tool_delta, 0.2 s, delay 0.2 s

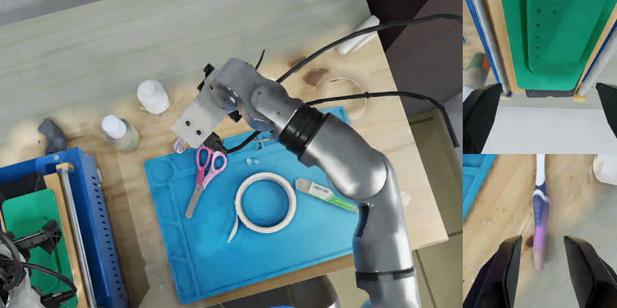R -27 699 225, -20 97 16, -75 -25 61, 34. L -274 600 3, -13 91 39, -94 1 -34, 79. Camera 760, 0 98 19, 100 0 0

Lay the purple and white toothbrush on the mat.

R500497547501499505500 L500500500500500500501
